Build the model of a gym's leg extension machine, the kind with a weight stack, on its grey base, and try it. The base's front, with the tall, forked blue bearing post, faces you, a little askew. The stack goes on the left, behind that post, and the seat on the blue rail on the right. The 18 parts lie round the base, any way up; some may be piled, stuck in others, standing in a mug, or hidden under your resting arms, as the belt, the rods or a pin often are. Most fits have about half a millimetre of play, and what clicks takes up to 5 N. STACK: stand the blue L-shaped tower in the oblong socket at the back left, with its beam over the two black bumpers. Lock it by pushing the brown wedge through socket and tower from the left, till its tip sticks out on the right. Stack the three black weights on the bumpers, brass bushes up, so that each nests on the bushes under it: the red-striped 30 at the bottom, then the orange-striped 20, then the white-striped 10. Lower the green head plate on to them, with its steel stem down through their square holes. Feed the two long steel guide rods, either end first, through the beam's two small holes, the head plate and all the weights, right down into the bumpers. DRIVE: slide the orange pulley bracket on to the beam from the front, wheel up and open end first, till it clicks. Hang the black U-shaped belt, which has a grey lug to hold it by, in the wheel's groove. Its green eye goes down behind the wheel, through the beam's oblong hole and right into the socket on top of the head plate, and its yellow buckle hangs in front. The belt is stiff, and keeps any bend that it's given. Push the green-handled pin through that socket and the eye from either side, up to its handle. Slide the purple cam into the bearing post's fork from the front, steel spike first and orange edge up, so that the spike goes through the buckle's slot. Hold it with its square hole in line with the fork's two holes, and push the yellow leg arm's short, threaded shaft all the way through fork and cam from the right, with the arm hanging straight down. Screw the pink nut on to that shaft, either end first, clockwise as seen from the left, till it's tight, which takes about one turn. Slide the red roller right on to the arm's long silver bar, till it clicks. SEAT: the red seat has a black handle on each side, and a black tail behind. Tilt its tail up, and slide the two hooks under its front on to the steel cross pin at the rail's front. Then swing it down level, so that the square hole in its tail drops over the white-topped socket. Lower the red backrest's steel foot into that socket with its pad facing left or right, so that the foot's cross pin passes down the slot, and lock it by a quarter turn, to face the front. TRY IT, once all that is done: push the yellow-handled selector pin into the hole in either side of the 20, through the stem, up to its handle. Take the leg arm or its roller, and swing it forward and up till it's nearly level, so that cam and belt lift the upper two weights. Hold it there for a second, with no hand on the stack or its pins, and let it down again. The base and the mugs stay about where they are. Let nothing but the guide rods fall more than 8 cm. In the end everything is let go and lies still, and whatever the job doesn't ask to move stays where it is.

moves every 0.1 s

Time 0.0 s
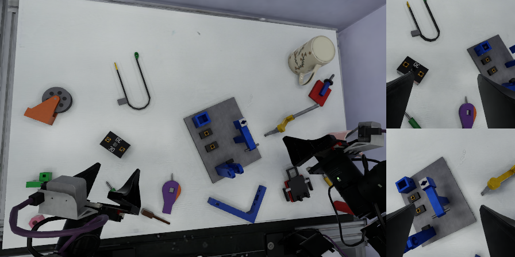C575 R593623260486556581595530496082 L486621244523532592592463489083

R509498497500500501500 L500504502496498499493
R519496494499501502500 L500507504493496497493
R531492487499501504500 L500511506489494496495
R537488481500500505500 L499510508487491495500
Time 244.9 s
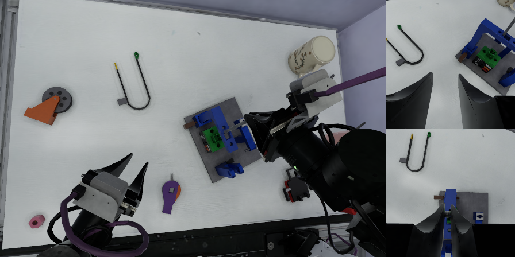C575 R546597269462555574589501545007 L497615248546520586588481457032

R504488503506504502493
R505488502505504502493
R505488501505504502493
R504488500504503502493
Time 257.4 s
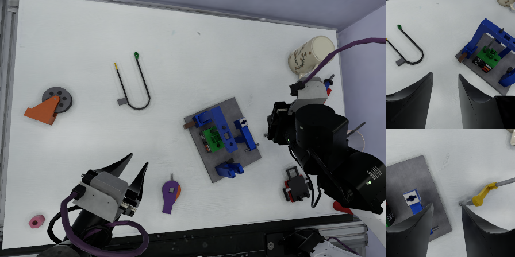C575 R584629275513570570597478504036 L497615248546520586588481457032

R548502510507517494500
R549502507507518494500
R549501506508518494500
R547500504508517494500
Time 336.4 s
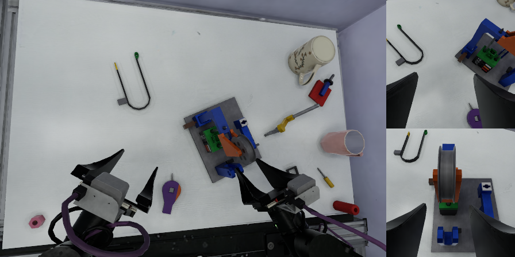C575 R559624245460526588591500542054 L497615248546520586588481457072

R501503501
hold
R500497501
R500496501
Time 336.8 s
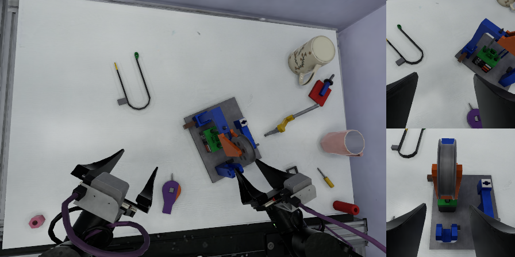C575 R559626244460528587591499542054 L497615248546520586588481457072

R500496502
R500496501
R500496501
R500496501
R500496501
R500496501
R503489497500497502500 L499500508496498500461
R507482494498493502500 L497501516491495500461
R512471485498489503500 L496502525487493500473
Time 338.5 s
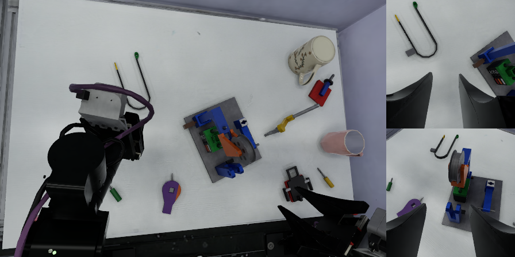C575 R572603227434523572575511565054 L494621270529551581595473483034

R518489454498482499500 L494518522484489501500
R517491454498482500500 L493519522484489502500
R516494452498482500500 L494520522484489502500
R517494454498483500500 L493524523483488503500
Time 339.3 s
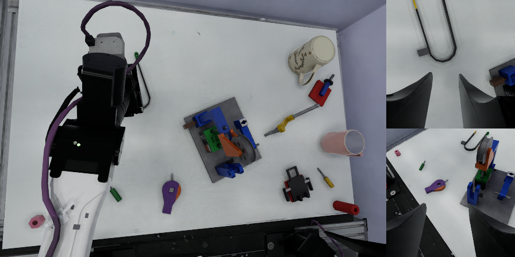C575 R583597206419520555558515580054 L490637288511575566597478509034

R504501479499491499500 L492528515485489505500
R502499482500492499500 L492534514484489506500
R500497485501493499500 L491537509484489507500
R499497489501495500500 L491535508485489507500
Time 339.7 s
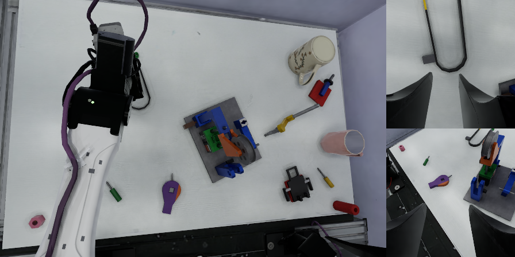C575 R584597203417521552555516582054 L488648295502583555597485520034

R500497492501496500500 L493524502489492505500
R500497494502497500500 L493520499490493505500
R501497495 L493515498491493505500
R500497495 L494513502492493505500
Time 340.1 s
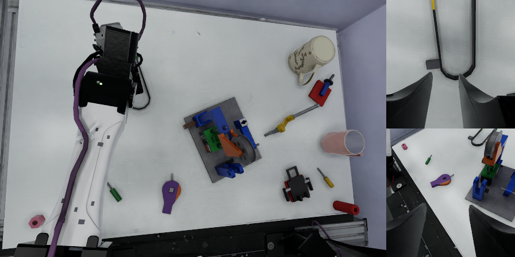C575 R584597202416521550554516583054 L486655297495588548596490527034

R500497497 L494516500492494504500
R501499499 L495516496492495504500
L496511494493496503500
L496507496494496503500
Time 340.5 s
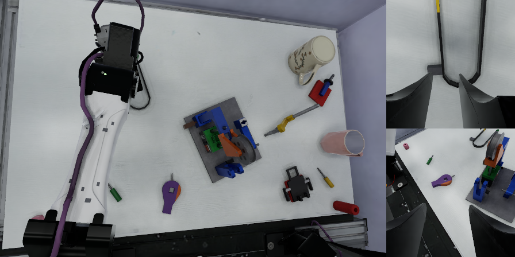C575 R584597201416521549552514584054 L485660298492590543595494530034

L497506496495496503500
L496508496495496503500
L496510495494496503500
L497508495495497503500
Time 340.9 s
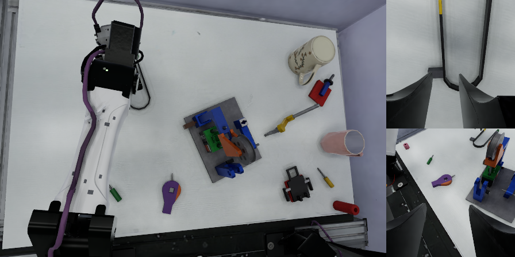C575 R584597201415521549552514584054 L485662299490591540595496532034

L498505495496497503500
L498502494497498502500
L498499494497498502500
L499500494497498502500
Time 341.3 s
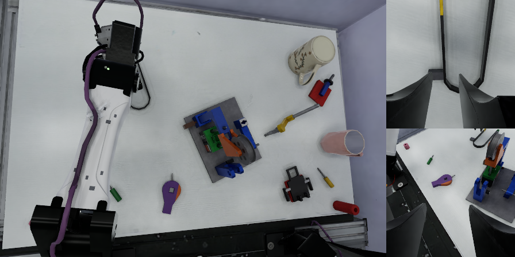C575 R584597201415520549552514584054 L484663299489591539595498532034

L498500494497498501500
L499500495498498501500
L499501496
L499501498
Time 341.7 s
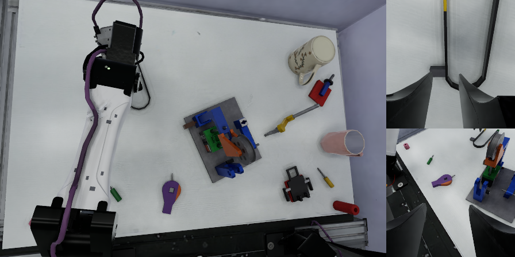C575 R584597201415520549552514584054 L484663298488592538594499534034

hold
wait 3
L499506503
L498513506501500501500
L497518508
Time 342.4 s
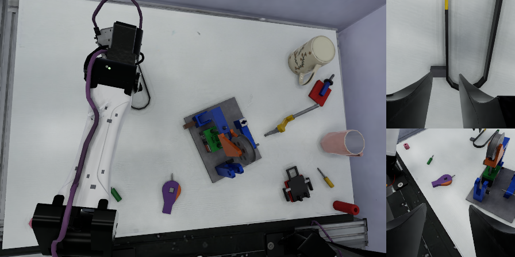C575 R584597201415520549552514584054 L484664297487592536594500535034

L496519510
L496516509
L495514508
L496512507
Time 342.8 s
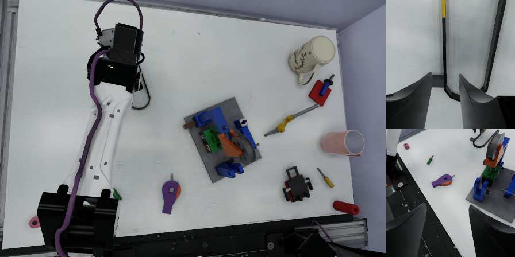C575 R584597201415520549552514584054 L484668299486592537594500535034

L496513506
L496513505
L495513504
L495514504
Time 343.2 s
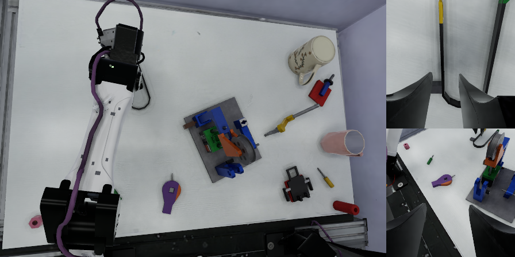C575 R584597201415520549552514584054 L484670301487592537594500535034

L494512503
L494510502
L494508501
L494507501
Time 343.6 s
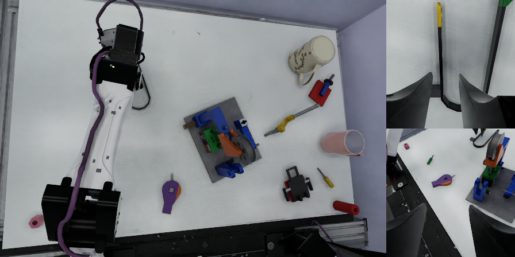C575 R584597201415520549552514584054 L484671301487592538594499535034

L494507500
L494507500
L494507499
L495505499
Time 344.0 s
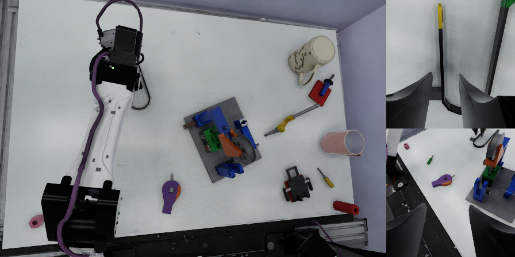C575 R584597201415520549552514584054 L483673301486592538594500534034

L496503500
hold
hold
hold
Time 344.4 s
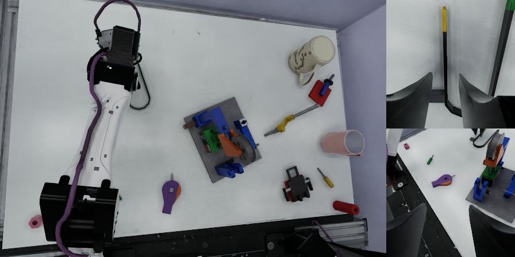C575 R584597201415520549552514584054 L482673302486591538594500534034

hold
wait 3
L501500499500499500466
L501500499500499500466
L501500499500499500479
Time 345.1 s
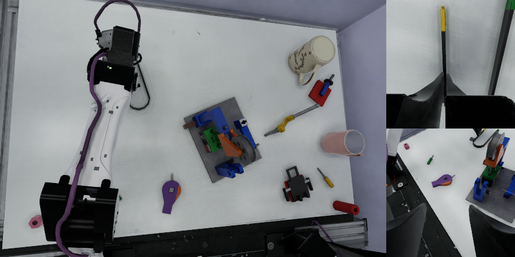C575 R584597201415520549552514584054 L482673301486591538594500534003

hold
hold
hold
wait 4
R496500507496503500475 L500490500
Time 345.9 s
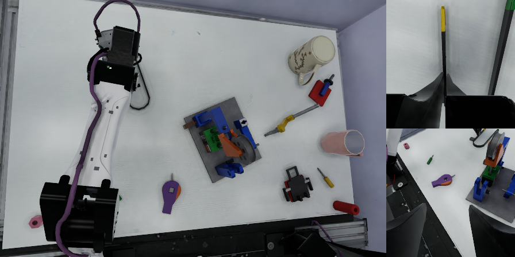C575 R584597201415521549552515584051 L482673301486591538594500535003

R493500514493506500475 L500481500
R486500526488512500482 L504470497500499498497
R481500537485517501500 L509460494500498495497
R477496543485522502500 L519456488500493489497
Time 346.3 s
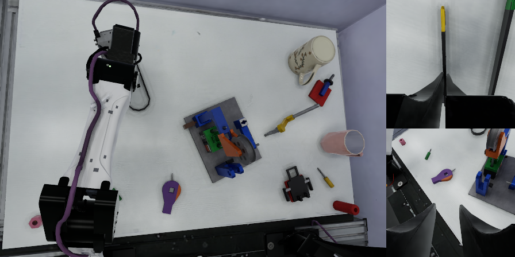C575 R580600205418529550556522580029 L482672300485592535593501536003

R478490546487526504500 L528454482500490483497
R476485544490528506500 L536451475500487479497
R474484544492530508500 L541448472500485476497
R471486542493531509500 L541451468498484476497
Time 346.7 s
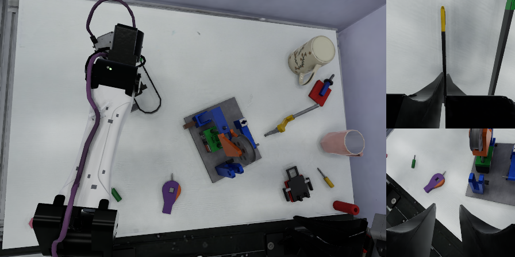C575 R571604217434542562575531559029 L490663294496595532586487549003

R469488541495531509500 L539458465495483476497
R479485531498525509500 L529469473495488481497
R478485529501525510500 L527471472494488482497
R475486527502526511500 L528469471494487481497
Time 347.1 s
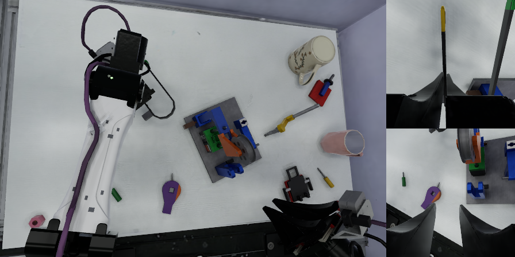C575 R562608226449547572586534539029 L498658287507596528575477562004

R478481521503521511500 L524471474495490484497
R472485521504523511500 L526465472495489483497
R470491521505525510500 L528463471494488482497
R475488516506522510500 L523468474494490485497
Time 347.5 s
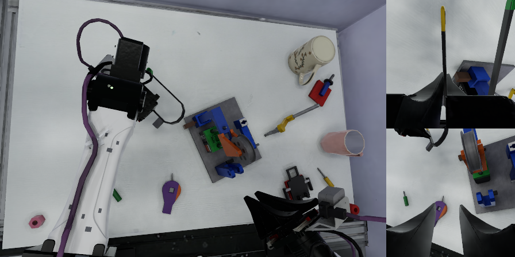C575 R553611230461546580590537523029 L503653281516596524563472573004

R472489515508523511500 L524468471493490484497
R471490514510525513500 L525467469492489483497
R475487511510521512500 L522471471492490485497
R471492507512521512500 L523466469491489484497
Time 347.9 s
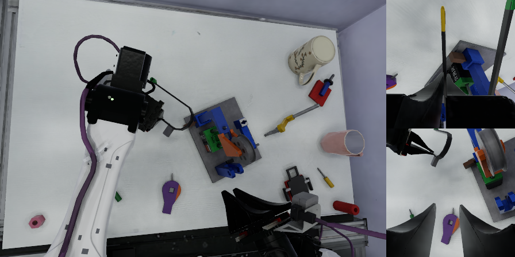C575 R543615232473541587591540510029 L509649274524595519550471581004

R473492505514522513500 L525464467490488483497
R474489502515520513500 L526464461487486481497
R478490501513517512500 L527462458485485480497
R491485503510513510500 L526461458483484480497
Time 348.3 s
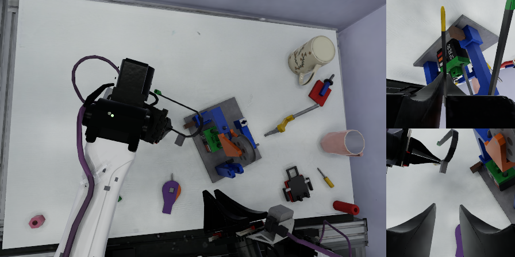C575 R535619231483531593589545501029 L514643266534593513534474590004

R498479504508510509500 L525461458482484480497
R500478503507507507500 L523463459481484481497
R500482502505505504500 L521466461482486483497
R500485500504504503500 L518470467485489485497
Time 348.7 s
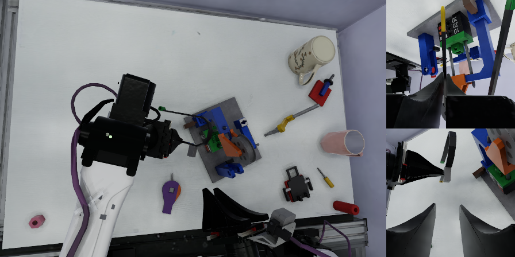C575 R535616232486527595587550498029 L519637257545589506516485598004

R500486500504503502500 L515473470486491487497
R500490499503503501500 L513475473488493488497
R502497500502502499500 L511477476489494489497
L510478478491495490497
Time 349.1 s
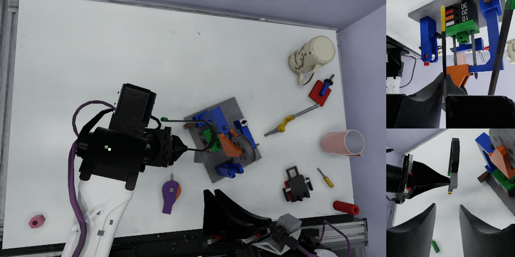C575 R534612232488524596585553498029 L522634253551586502506494600004

R502503500 L510478479492496491497
R501503500 L509480481493498492497
R501504500 L509480481493499492497
R500503500 L508481481493499492497
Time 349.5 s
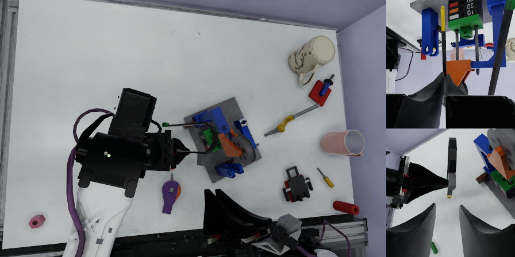C575 R535613232488524596585552497029 L523632251554584501502498600004

R500502499 L508481480493498492497
L507482482495499493497
L506482484496500494497
L506483487497501494497
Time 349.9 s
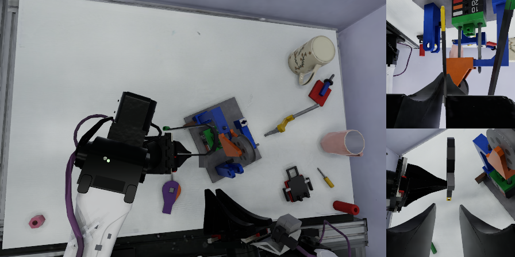C575 R535613232489524596586552497029 L523631249555584500499501600004

L506485488497502494497
L506485488498502494497
L505485488498502495497
L504486490499502495497
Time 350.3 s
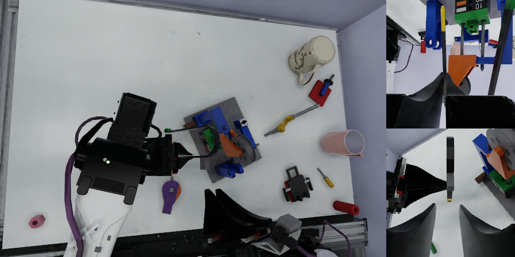C575 R535613232489524596586552497029 L524630247557582498499503600004

L503489493499501497497
L502493497
L501497500
L501498502
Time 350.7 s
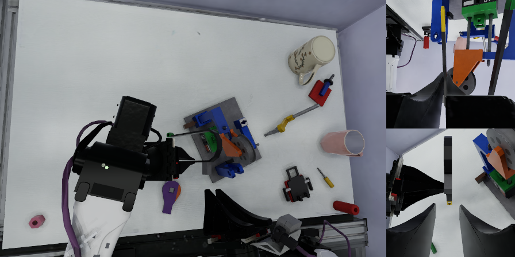C575 R535613232488524596586552498029 L525628245559581496500505600004

L500498503
L500498503
L500498503
L500498503
L500500502
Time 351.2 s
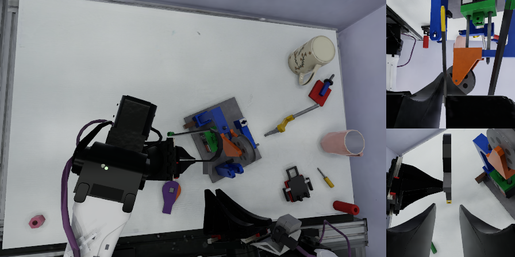C575 R535613232488524596586552498029 L525627246559581497500504600004

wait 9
R500501508499500499500
R500502516499500498500
R500502516
R499501519
